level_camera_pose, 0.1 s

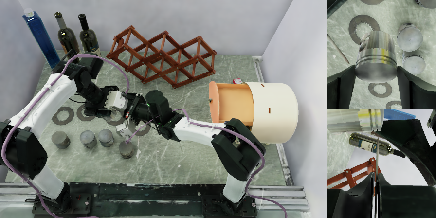R -119 742 501, -87 26 42, -30 -95 -5, 2. L -194 765 462, 39 92 6, -18 14 -97, 59. Camera 944, 4 85 52, 100 -4 0
R470685375413526542470405495002 L452691366539592506482514403059

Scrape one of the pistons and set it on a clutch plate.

R470685375413526542470405495000 L450691366535593508481516403018
